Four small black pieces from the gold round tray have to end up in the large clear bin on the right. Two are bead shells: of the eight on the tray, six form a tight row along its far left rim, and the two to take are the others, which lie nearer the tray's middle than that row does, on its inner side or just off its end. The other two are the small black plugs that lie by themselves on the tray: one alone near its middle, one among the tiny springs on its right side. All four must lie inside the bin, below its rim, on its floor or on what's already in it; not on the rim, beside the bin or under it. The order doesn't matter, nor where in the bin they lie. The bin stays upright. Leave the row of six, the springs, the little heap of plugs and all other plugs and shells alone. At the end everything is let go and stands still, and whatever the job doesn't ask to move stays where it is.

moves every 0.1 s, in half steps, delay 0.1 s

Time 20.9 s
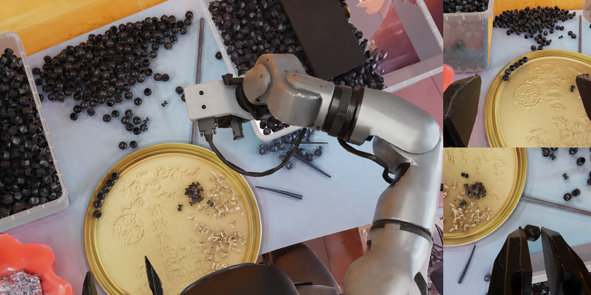C579 R500723310460591491478500598013e555672291 L462724253474532591596500527080e491688172

R614528572506494474490
R594556562507500477490
R582572556508502479490
R560572542507502486490e488544497
R545564535507502490490e486542496
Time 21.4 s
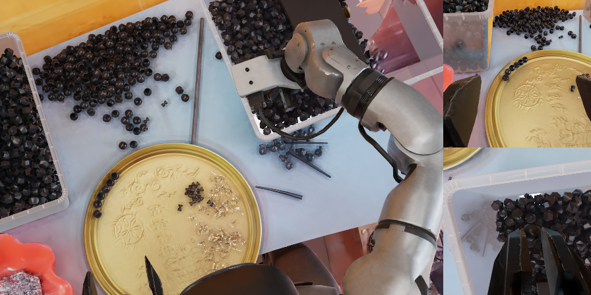C579 R520732321477597491472503596013e557672290 L462724253474532591596500527080e491688172

R529540527504504495490
R522522524505504498490
R517510515503506499490
R511506510
R507500508
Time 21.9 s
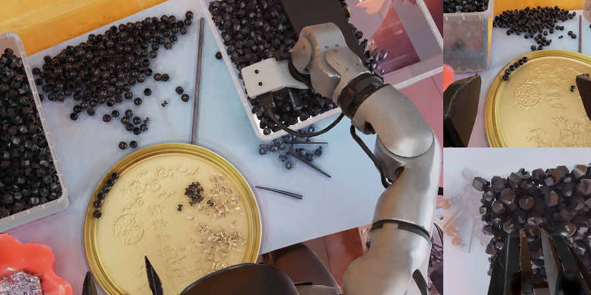C579 R524740324481598492471502596013e555677289 L462724253474532591596500527080e491688172

R506500507
R507498508
R507498508
R506498505
R505500503
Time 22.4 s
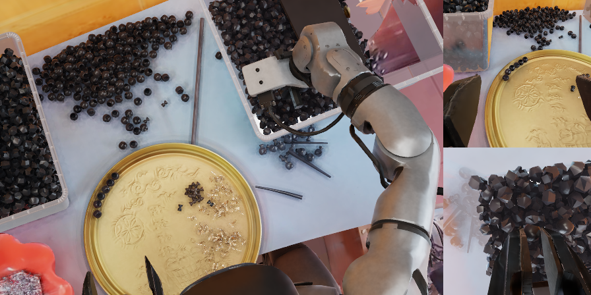C579 R524740325481598493472502596013e554678290 L462724253474532591596500527080e491688172

R504500502
hold
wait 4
R500500500500500500514
R500498500502500501507
R498490499
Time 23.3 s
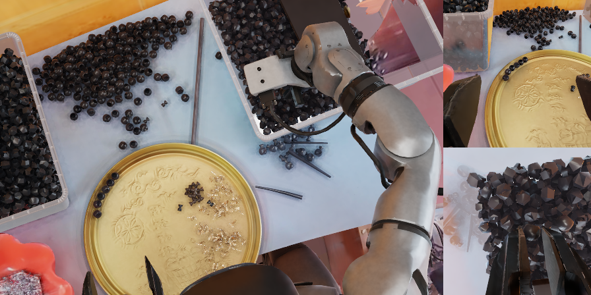C579 R525740325481598493474501596018e555677289 L462724253474532591596500527080e491688172

R495482496
R484462483497502507500
R475440477495506515500
R455420459493516534500
R434412438491522551500
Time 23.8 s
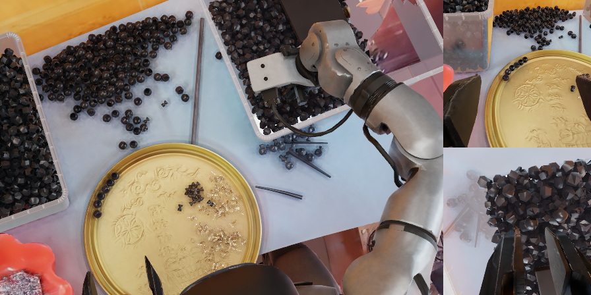C579 R525733323476597494478500597020e560674288 L462724253474532591596500527080e491688172

R412430414491528562500
R398446398492532569500
R391474393495532557500
R393492394499532544500e509578467
R398520398501522512500e455594492
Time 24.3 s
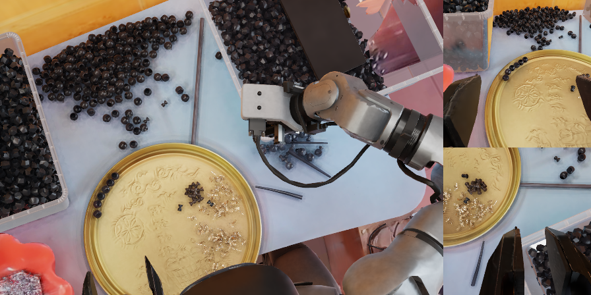C579 R505724302437578502505501600020e568679281 L462724253474532591596500527080e491688172

R412536405500516487500
R435558418499506460500
R449580416494502446500
R469588430494500446500
R479584441495498455500e409524481
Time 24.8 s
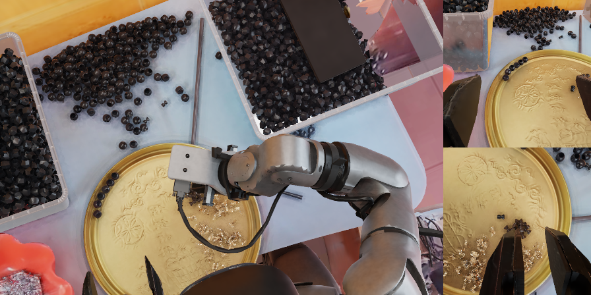C579 R487734285450587505512501599020e550695281 L462724253474532591596500527080e491688172

R489572462498498471500e452504493
R482558463496496485500
R483540465496496494500
R486526478
R488512483
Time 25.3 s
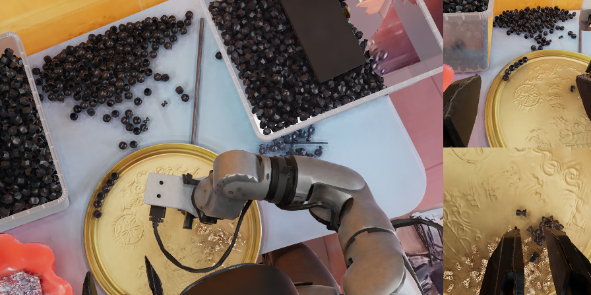C579 R485747279467594505513500599020e538698278 L462724253474532591596500527080e491688172

R492504485
R492500485e500496504
R492498485e500494504
R491498482496496505500
R494500484
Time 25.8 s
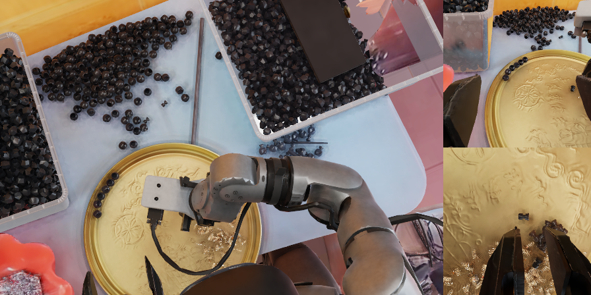C579 R484748278467594505513499599020e538698278 L462724253474532591596500527080e491688172

R493498488
R497500492
R498500495
R498498495
hold
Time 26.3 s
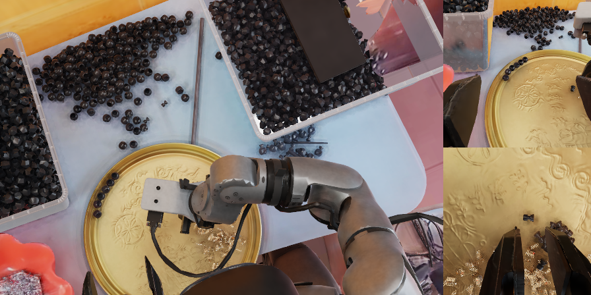C579 R484748277466594503512501599020e538698278 L462724253474532591596500527080e491688172

hold
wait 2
R499508502
R499514502
R496522505
R495526506
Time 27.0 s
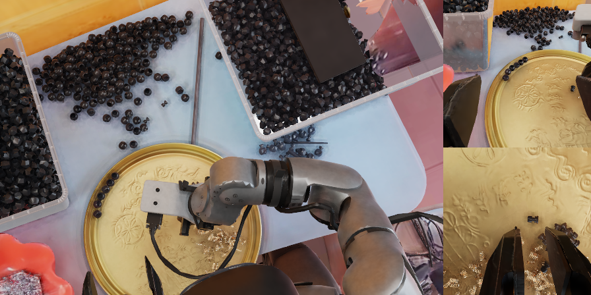C579 R483749277466594502511502599020e538698278 L462724253474532591596500527080e491688172

R497526507
R493520506
R493516506
R493512506
R495510506
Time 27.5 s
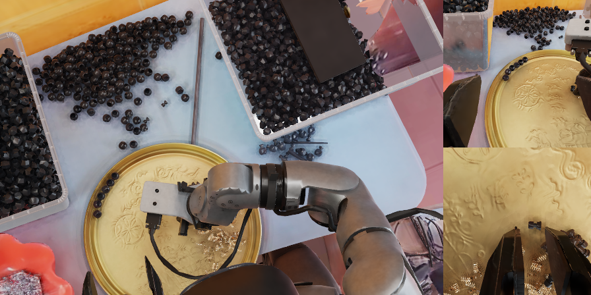C579 R483754277466594502512502599020e537698278 L462724253474532591596500527080e491688172

R495508506
R495506506
R496504505
R497502505503500499480
R497500505503500499480
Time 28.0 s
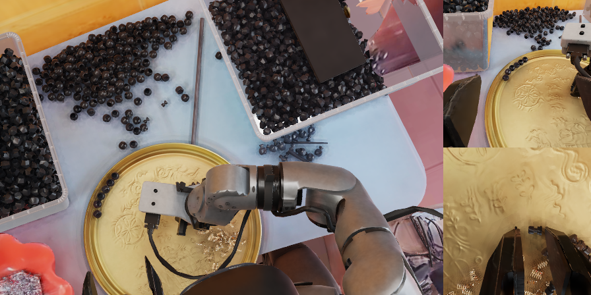C579 R482755277466594503512502599015e536698278 L462724253474532591596500527080e491688172

R499500506503500499490
R499500506503500499490
R500500504503500499490
hold
hold
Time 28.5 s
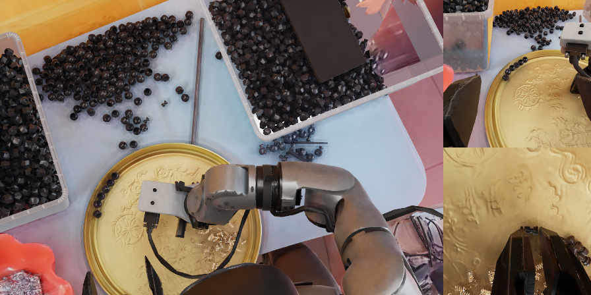C579 R482755277467594503512501599010e536698278 L462724253474532591596500527080e491688172

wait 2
R500496500499500502490
R500492500500500504490
R501478503500498509490
R506466507500498513490
R521450521499488511490
R531438532498476508490
R548420552497458492490
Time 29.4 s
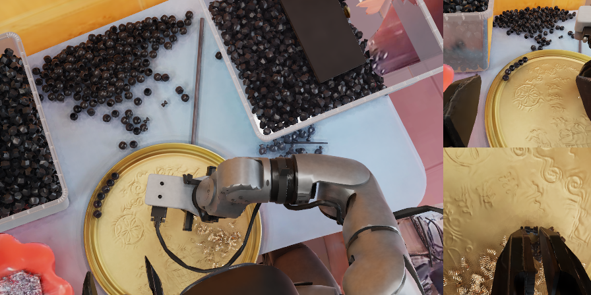C579 R484749282462592504508498600010e541694281 L462724253474532591596500527080e491688172

R553410552496446480490
R567410560498452472490
R576420563498462472490
R582426574499480479490
R579430580498490486490
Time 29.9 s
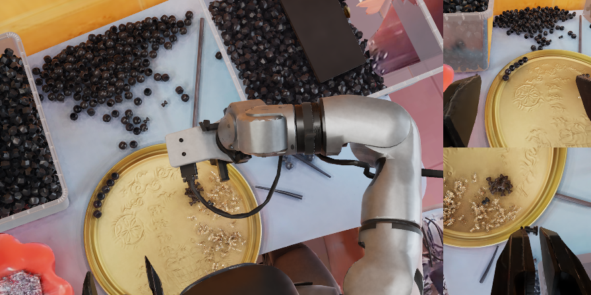C579 R498729297476597495476499597010e547670292 L462724253474532591596500527080e491688172

R577452585497498492490
R574470591
R570508586
R562534580e520532496
R548562563e505552498
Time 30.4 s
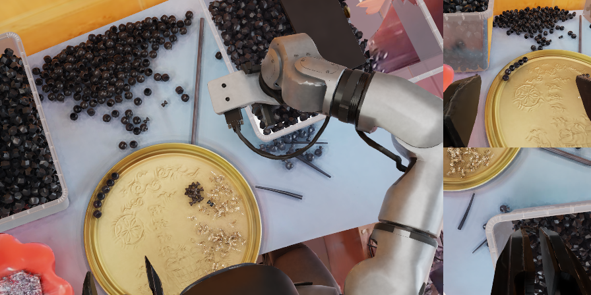C579 R514723314481598492472503596010e555662291 L462724253474532591596500527080e491688172

R535568557505502503490
R519558544507502503490
R519550535505504503490
R514532527505504503490
R511522519
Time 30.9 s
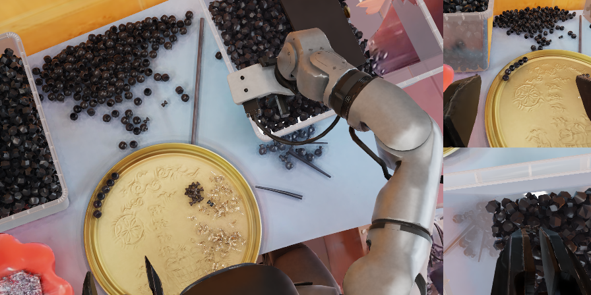C579 R519738321481598491471503596010e553672291 L462724253474532591596500527080e491688172

R508508515
R508502511
R506498510
R507498508
R509498509
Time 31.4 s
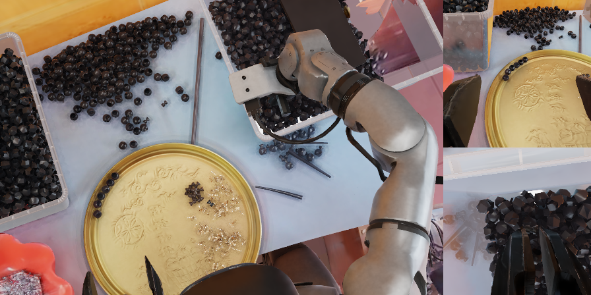C579 R519740322480598492471502596010e552674291 L462724253474532591596500527080e491688172

R507498508
R507498508
R505498504
R503498504
hold
hold
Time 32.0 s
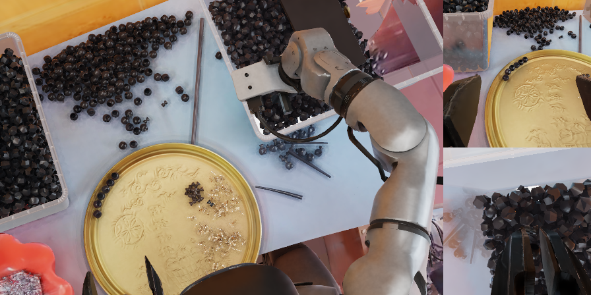C579 R520740323480598493473501596010e553674291 L462724253474532591596500527080e491688172

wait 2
R500498500500500500514
R500498500500500500509
R499490497500500500506
R497480496
R489454486498500508500
R482432478495498515500
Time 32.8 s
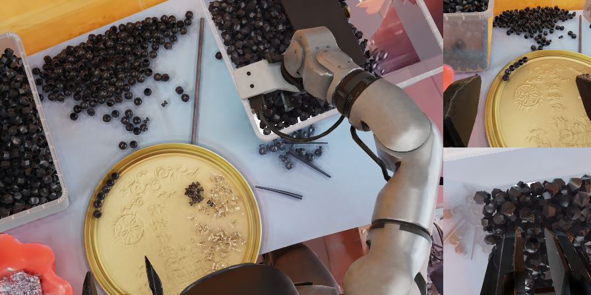C579 R521738323480598494473501596019e555672290 L462724253474532591596500527080e491688172

R465418448488498534500
R451414426484496548500
R441432401485502555500
R424458380485504555500
R421488378494524546500
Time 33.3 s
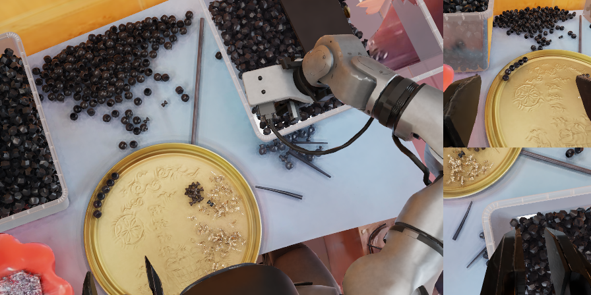C579 R516723311455589489476500597019e567666286 L462724253474532591596500527080e491688172

R429508389500544533500e535530472
R441526401501554516500e513550486
R455534417502560501500
R462542431500560491500
R477556432492564483500
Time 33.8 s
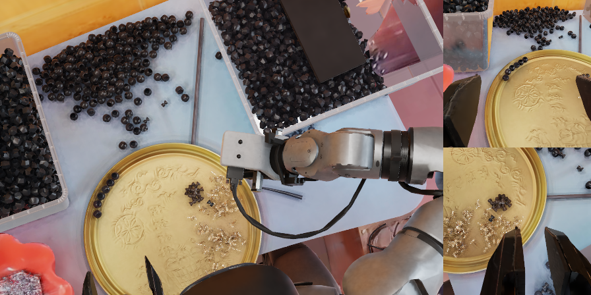C579 R502728291440580511513497599019e571674282 L462724253474532591596500527080e491688172

R481568433488560483500
R491576440486556482500
R495572455488544488500
R495562464490532493500e475566455
R500544478495518496500e488542465
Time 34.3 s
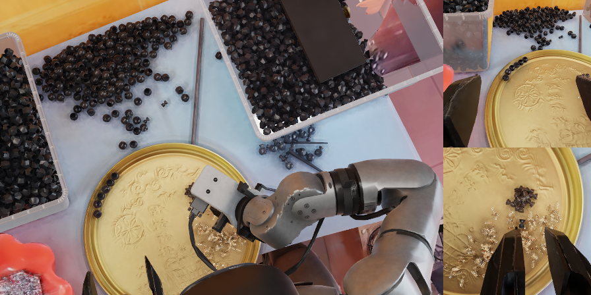C579 R498742280456586526552501585019e560694279 L462724253474532591596500527080e491688172

R496528485498506499500
R497512492
R496506485
R496504480
R496502480
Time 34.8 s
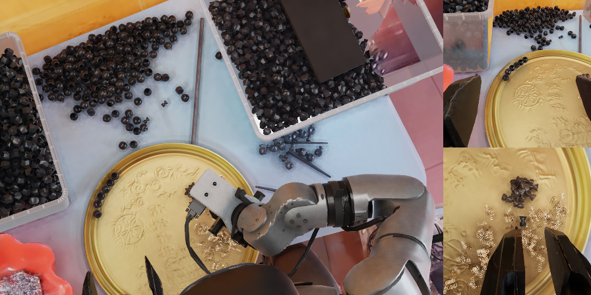C579 R498747279460587530558499582019e559698275 L462724253474532591596500527080e491688172

R496502480
R496500480
R496500485
R496498489
R499500493
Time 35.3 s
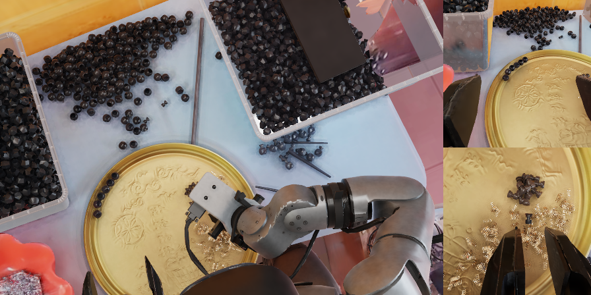C579 R497747278459587528557500582019e559699275 L462724253474532591596500527080e491688172

R500500496
hold
hold
hold
R498506504
R497512507
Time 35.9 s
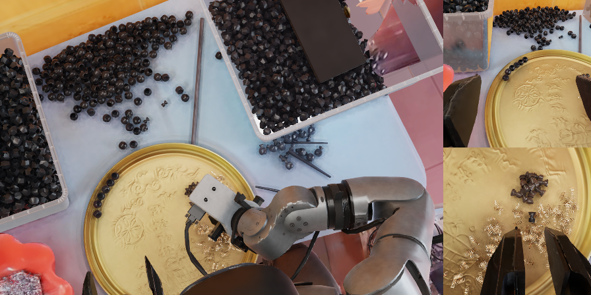C579 R497747277459587527556501583019e559699274 L462724253474532591596500527080e491688172

R495520511
R494522513
R494522513
R494518513
R494516513
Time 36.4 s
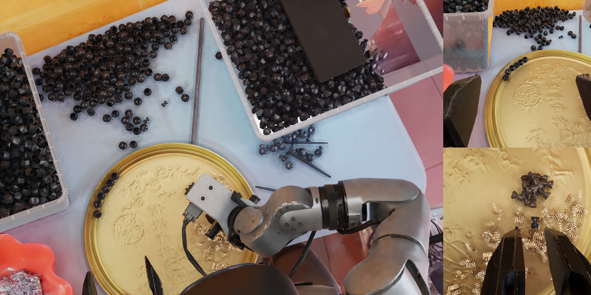C579 R496751278458587526556502583019e558700274 L462724253474532591596500527080e491688172

R495512511
R495510511
R496508509
R496506509
R498504508
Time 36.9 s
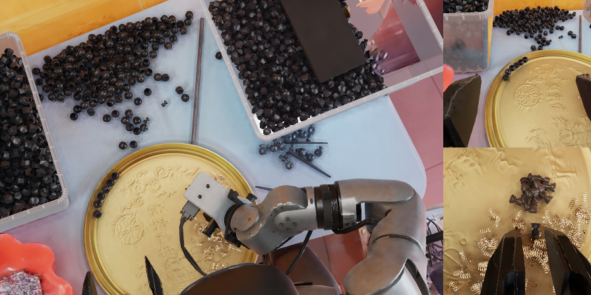C579 R495753279459587526556502583019e556700274 L462724253474532591596500527080e491688172

R498502508503502499481
R499500506503502499481
R499500506503500499493
R501500507503500499494
R501500507503500499494
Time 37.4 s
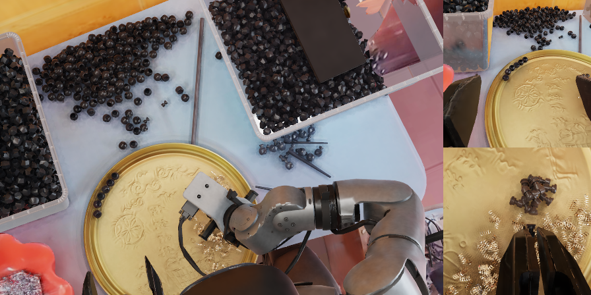C579 R494754279459587527556501583006e556700274 L462724253474532591596500527080e491688172

R502500505503500499494
R500500504
hold
hold
hold
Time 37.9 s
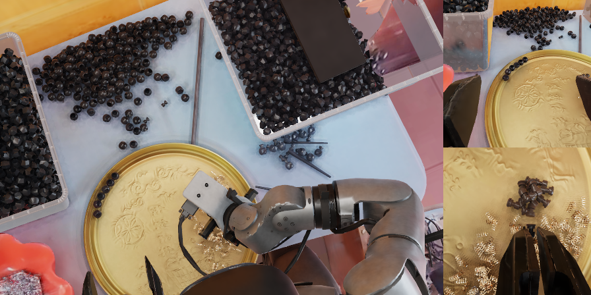C579 R494754280459587528556501583006e556700274 L462724253474532591596500527080e491688172

hold
R500496500
R500492500501500503494
R498478499503500508494
R496464498506500512494
R498440510507494512494
R496420522506486512494
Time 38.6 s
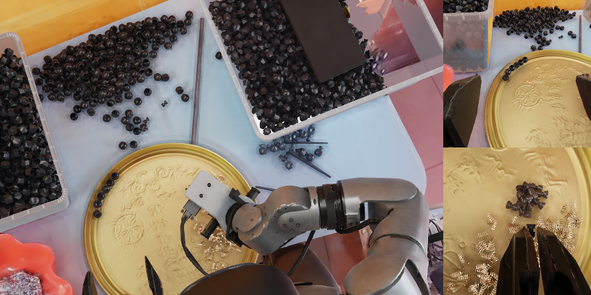C579 R495750280456584530556500583006e558698275 L462724253474532591596500527080e491688172

R507404545501474507494
R514396560497466505494
R528402580497470505494
R530410585496474509494e544416514
R539426600496486509494e536434504
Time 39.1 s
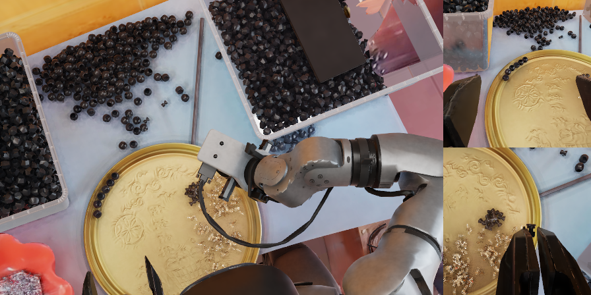C579 R499730295447582524539499592006e565682284 L462724253474532591596500527080e491688172

R544434618498494504494
R548456631498500495494
R553476636497502488494
R556520624493504481494
R558550612491506478494
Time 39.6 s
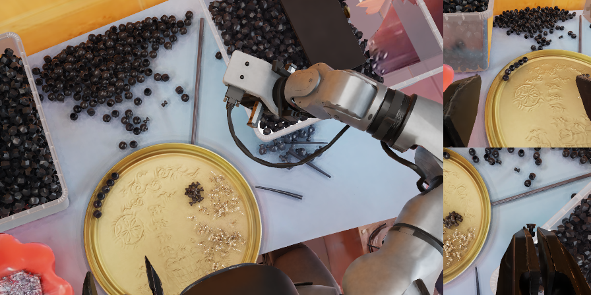C579 R507721319447583517533501595006e565671287 L462724253474532591596500527080e491688172

R549570588494506480494
R540574570497506483495
R534566549501504489495
R526552539503504493495
R519532529504504497495
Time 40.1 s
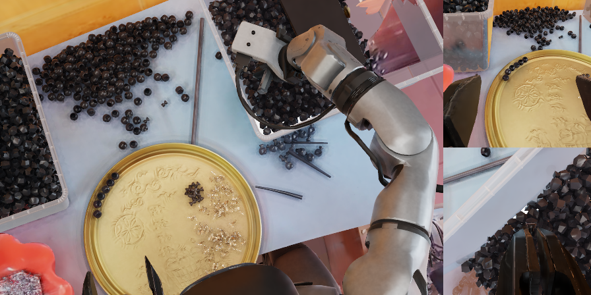C579 R513736333458590513533502594006e553676290 L462724253474532591596500527080e491688172

R517524519502504496495
R514510513
R511502510
R508496506
R506496505
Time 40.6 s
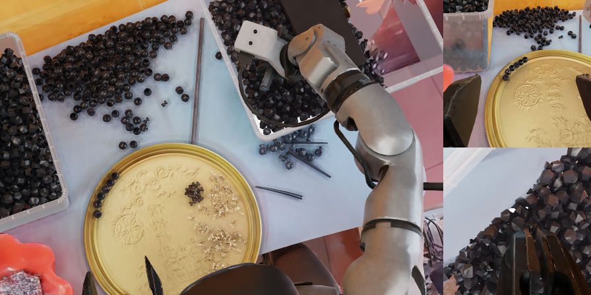C579 R515741335459590514533501594006e549679290 L462724253474532591596500527080e491688172

R506498505
R506498505
R506498505
R503498504
R503498504
hold
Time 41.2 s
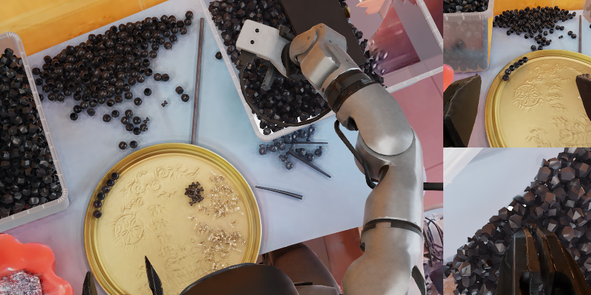C579 R515741335459590514534501594006e549679290 L462724253474532591596500527080e491688172

hold
R499496502502500501519
R500496500500500500519
R500486500500502500514
R496478498
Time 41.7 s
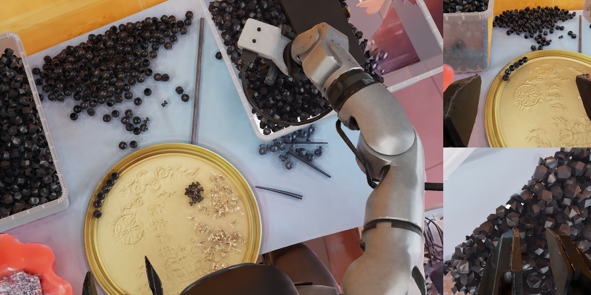C579 R516740336460590514535501594022e550678290 L462724253474532591596500527080e491688172

R496448500
R492424498
R496418498
R488428492
R489450490
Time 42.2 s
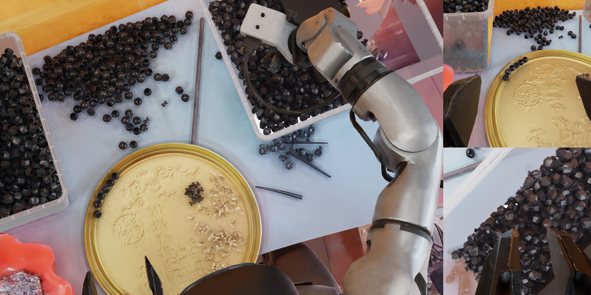C579 R517727337461591516536499593023e554671291 L462724253474532591596500527080e491688172

R492466494
R494482495
R492490498
R494494499
R494494499
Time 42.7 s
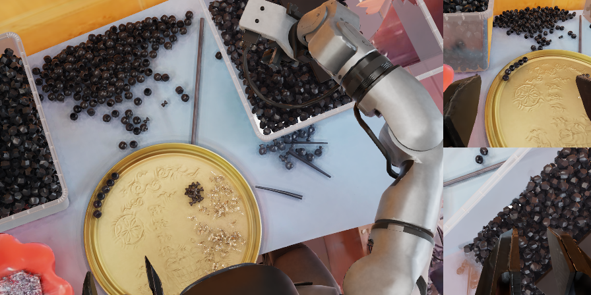C579 R516722336461591515535500593023e555668291 L462724253474532591596500527080e491688172

R494494499
R494494499
R496494500
R497496501
hold
hold
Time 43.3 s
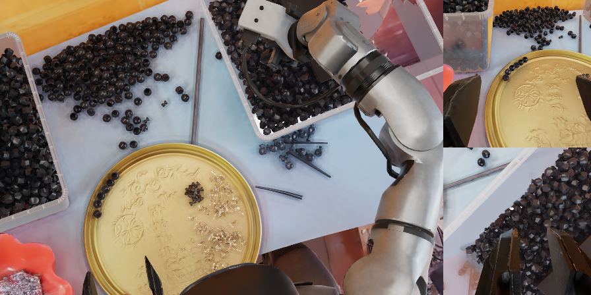C579 R516722336460590515535501594023e555668291 L462724253474532591596500527080e491688172

hold
hold
hold
hold
hold
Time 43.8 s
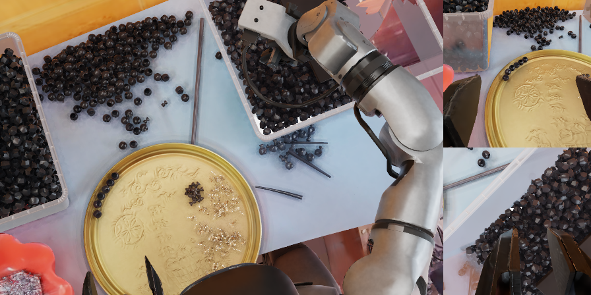C579 R516722336460590515535501594023e555668291 L462724253474532591596500527080e491688172

hold
hold
hold
hold
hold
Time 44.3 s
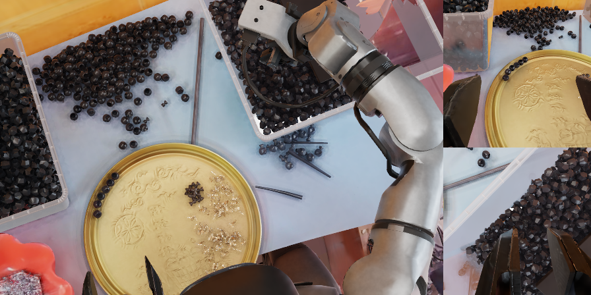C579 R516722336460590515535501594023e555668291 L462724253474532591596500527080e491688172

hold
hold
hold
hold
hold
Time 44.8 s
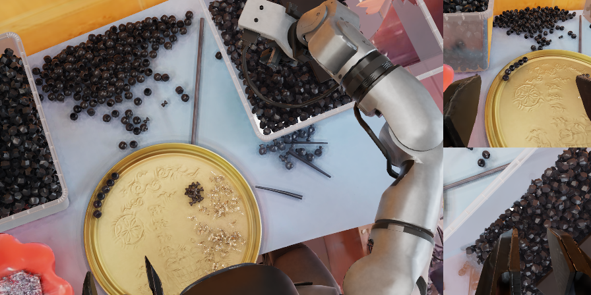C579 R516722336460590515535501594023e555668291 L462724253474532591596500527080e491688172

done
